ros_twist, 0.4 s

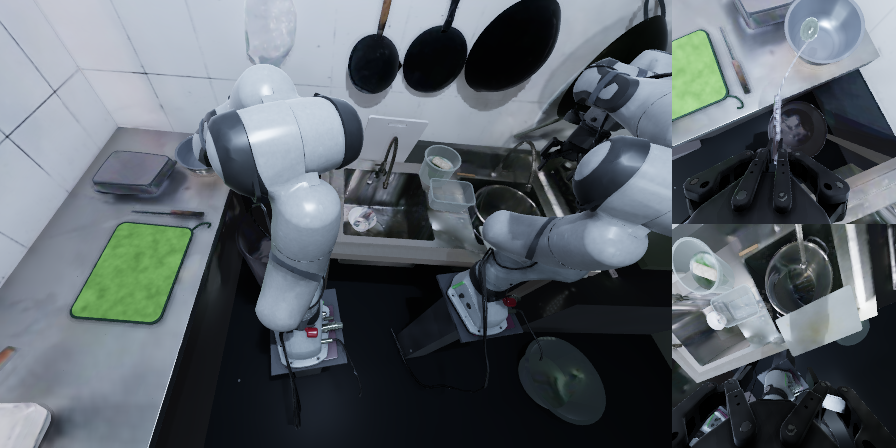R 240 -534 668, -14 11 -98, -59 -81 -1, 85. L 465 470 493, 12 19 -97, 81 -58 -2, 11. Camera -259 311 1274, 53 -16 -83, -17 -98 8

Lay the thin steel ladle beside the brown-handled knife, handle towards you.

right_twist: {linear: {x: -0.001, y: 0.001, z: 0.000}, angular: {x: 0.00, y: 0.00, z: 0.00}}
right_gripper: {position: 0.084}
left_twist: {linear: {x: 0.019, y: 0.093, z: -0.060}, angular: {x: -0.01, y: 0.01, z: 0.37}}
left_gripper: {position: 0.000}
